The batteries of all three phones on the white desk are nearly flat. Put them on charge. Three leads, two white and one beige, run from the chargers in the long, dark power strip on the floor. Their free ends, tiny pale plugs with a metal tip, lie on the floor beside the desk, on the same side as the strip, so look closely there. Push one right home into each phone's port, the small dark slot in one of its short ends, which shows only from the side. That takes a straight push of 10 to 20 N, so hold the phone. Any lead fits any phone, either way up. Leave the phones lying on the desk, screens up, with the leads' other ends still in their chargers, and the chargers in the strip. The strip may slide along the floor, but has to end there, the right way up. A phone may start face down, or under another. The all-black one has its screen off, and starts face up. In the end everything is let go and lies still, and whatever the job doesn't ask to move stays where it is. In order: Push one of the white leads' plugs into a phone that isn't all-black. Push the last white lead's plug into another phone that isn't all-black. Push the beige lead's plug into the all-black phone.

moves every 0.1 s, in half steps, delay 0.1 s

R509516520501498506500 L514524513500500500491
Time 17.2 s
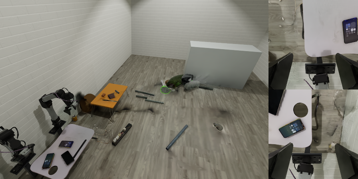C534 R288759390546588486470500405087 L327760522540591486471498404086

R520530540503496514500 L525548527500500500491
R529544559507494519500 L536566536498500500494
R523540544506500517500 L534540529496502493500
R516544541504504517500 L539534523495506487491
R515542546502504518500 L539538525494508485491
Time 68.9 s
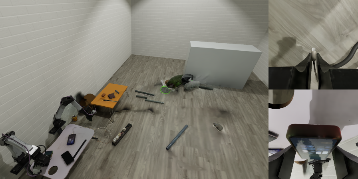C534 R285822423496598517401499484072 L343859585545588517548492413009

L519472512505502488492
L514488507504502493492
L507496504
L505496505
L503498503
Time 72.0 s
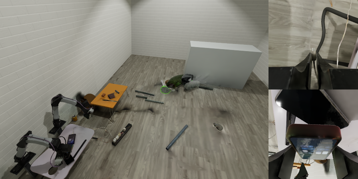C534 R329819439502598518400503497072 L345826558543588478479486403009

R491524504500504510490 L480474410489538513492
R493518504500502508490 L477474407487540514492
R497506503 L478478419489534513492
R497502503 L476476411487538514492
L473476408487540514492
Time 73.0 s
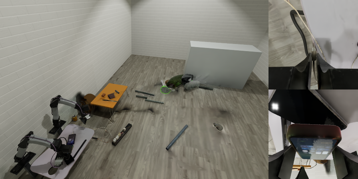C534 R328822440498598518400499498072 L343820531523588457440478423009

L463482408488538517492
L463484418488534517492
L462486413488536519492
L457490410489538521492
L458494422489534521492
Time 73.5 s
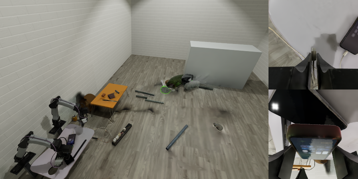C534 R328822440498598518400499498072 L342817518514586452426477437009

L454498414489536523492
L452504413490538527492
L455506425490532527492
L453504417490536527492
L448502416490538527492
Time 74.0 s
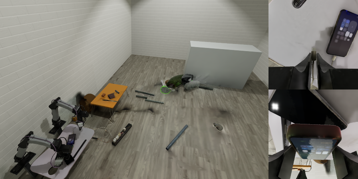C534 R328822440498598518400498498072 L340815504501585447414474457009

L453502425492534527492
L447502418492536527492
L443504417493538529492
L445504429495532528492
L444506431497530528492
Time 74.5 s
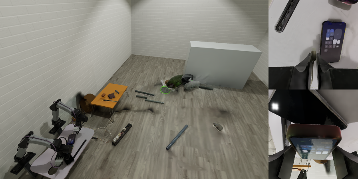C534 R328822440498598518400498498072 L338813489487583445407472479009

L444506440497526528492
L447508443498524527492
L451510450498520527492
L455514460500514527492
L459516469500508527492
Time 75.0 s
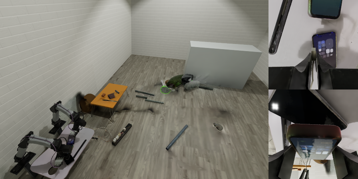C534 R328822440498598518400498498072 L335813479479581446405470492009

L463518474502504526492
L463520476502502526492
L467518475504502524492
L469518475504500524492
L472518472503500522492
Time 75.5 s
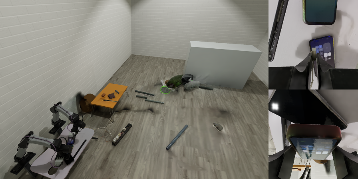C534 R328822440498598518400498498072 L333814475475581447405468496009

L476518477503498522492
L479516482503498520492
L480516486503498520492
L480514486503498520492
L480514486503498520492
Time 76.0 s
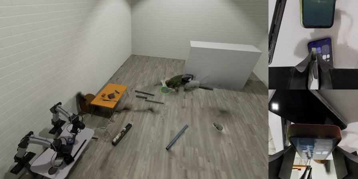C534 R328822440498598518400498498072 L333814474474581447406467495009

L480514486503498520492
L479512491502498518492
L479506497501498514492
L484498502502498510492
L488498503501500506492
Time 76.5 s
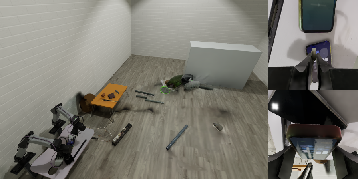C534 R328822440498598518400498498072 L331816472470579447408461494009

L493498504
L497500503
hold
hold
hold
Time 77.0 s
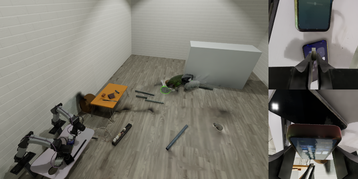C534 R328822440498598518400498498072 L330816473468579447409459494009

hold
L501508498488502501492
L502514493476502502492
L502520491466502502492
L504528493459504502492
L511530493458502498492
L514526488458504496492
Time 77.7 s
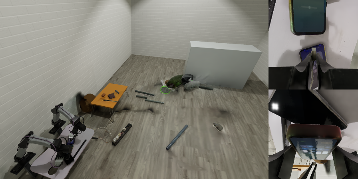C534 R328822440498598518400498498072 L328818471464568436411454501009

L512522489464504495492
L511514487473502492492
L509510487484502492492
L507508486490500492492
L507506486492500494492
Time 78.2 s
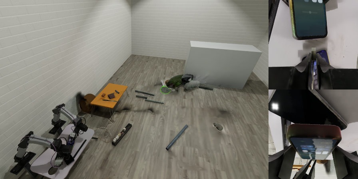C534 R328822440498598518400498498072 L329820469464559428411455508009

L506508490495500495492
L505508495
L503508495
L503508495
L503508495
L503508495
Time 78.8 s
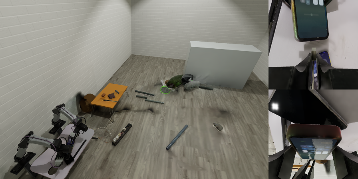C534 R328822440498598518400498498072 L330820468465558427410456509009

L501508498
L500508500
L498506500
L498504500
hold
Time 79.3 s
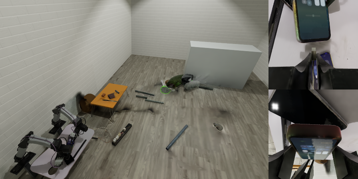C534 R328822440498598518400498498072 L330821468465558426410458509009

hold
hold
L498502500
L498502499500498500492
L497502497
L499500494
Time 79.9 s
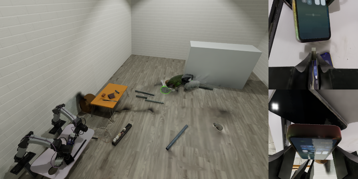C534 R328822440498598518400498498072 L329822468465558426410456508009

L502494491
L503492489
L503492487
L502492485497502495492
R500498502 L502490481497502495492
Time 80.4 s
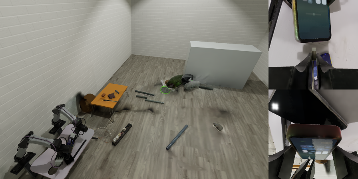C534 R329822440498598518400499498072 L329823467465558427411455507009

R499500504 L503486481495502495492
R498500509504500501490 L503484481493502496492
R497500511 L503482481491502496492
R495500512 L506482484490502494492
R495500512 L509484485490502494492
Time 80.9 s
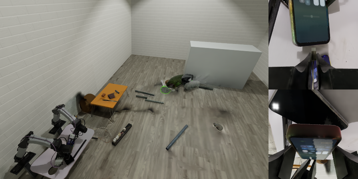C534 R329821440499598518400499499072 L328823466464558427411455507009

R495500512 L509484485490502494492
R495500512 L509482485490502494492
R495500512 L509482485490502494492
R495500512 L507484486492502494492
R495500512 L507484486492502494492
R497500511 L505484488493502496492
R497500511 L505484488493502496492
R497500511 L505484488493500496492
R497500511 L505486488493500496492
R497500511 L505486488493500496492
R497500511 L505486488493502496492
R497500511 L505486488493502496492
R497500511 L505486488493500496492
R497500511 L505486488493500496492
R497500511 L506486490493500496492
R497500511 L506486490493500496492
R497500511 L506486490493500496492
R497500505502500500490 L506486499495500495492
R500500500 L508486506495500495492
L510486514497500495492
L511486520
L511486526499500494492
L510486531
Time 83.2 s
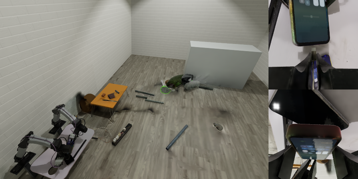C534 R329821440500598519400500500072 L329822467465557426410456509009

R495502495 L510488531
R494502493 L508490523505498497492
R496502493 L505492513505498497492
R496502491 L508492506505498497492
R498502490494500501490 L509492502505498497492
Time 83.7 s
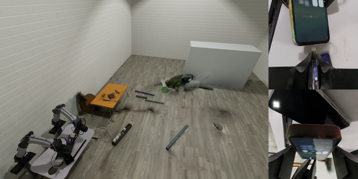C534 R329821441499598520400499500072 L329822468465557425410457509009

R498502490 L507492504505498497492
R498502490 L507492504505498497492
R498502492 L507492504505498497492
R498502492 L507492504505498497492
R498502492 L507492504505498497492
R498500492 L508492506505498497492
R499500494 L508492506
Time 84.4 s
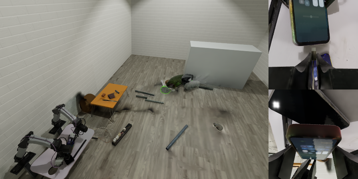C534 R329821441499598520400499500072 L329822467465558426410456509009

R499500494 L508490506
R499500494 L508490506
R499500494 L506492507
R497500497 L506494507
R497500497 L505494505
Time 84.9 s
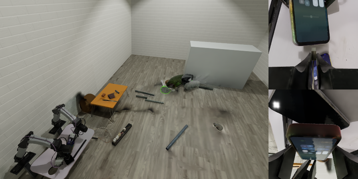C534 R329821441499598520400499500072 L329822467465558427411456508009

R497500497 L505496505
R497500497 L503496503
R497500497 L503496503
L501498504
R497500497 L500500502
R497502497
R495502497
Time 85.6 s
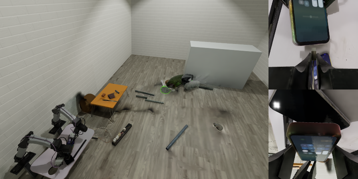C534 R329821441500598519400500500072 L329821467465559427410457508009

R495502497
R495502497
R495502497 L500502510
R496500499 L500502516
L501502522
L502504526
L502504526
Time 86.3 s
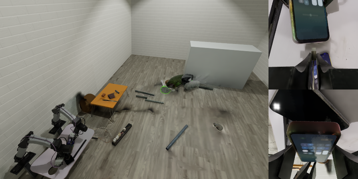C534 R327822439496599515400497499072 L331819468467559426409460508009

R512496507507500494490 L492512527
R524496504508502490490 L480526528505502511492
R526496504507504488490 L476532529508502515492
R526496504508504490490 L474532527508502517492
R524496504508502490490 L471532524511502518492
